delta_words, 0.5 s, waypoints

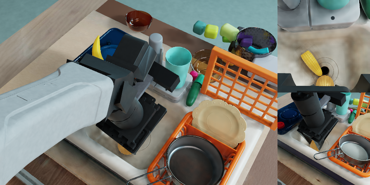R -26 557 278, 22 94 27, 77 0 -63, 43. Camera 552, 0 81 59, 100 0 0

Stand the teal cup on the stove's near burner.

R right 12 up 119 away 9 tipaway 4 cw 24 tipright 7 open 1
